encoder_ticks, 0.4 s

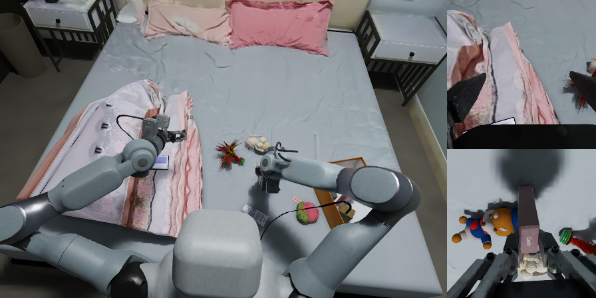R joints -101 -63 60 114 -9 14 -36, 502 -154 77, 41 2 -91, -4 100 0, 22. L joints 112 21 -100 -123 -139 30 -56, 551 226 286, 82 -8 -57, -11 -99 -1, 101. Camera -95 -9 1115, 56 3 -83, 8 -100 2
897,1331,2727,3342,1945,2207,1643,22,3321,2284,912,643,467,2389,1410,101

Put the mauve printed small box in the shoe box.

975,1332,2745,3328,2028,2267,1594,0,3321,2284,912,643,467,2389,1410,101
